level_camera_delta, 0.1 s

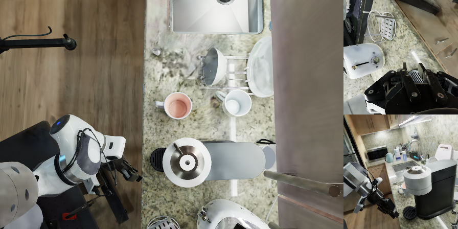R -117 1018 -85, 50 74 -44, -51 67 54, 32. Camera 1132, 1 99 12, 100 -1 0

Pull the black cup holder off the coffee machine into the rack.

R506531529487472483499
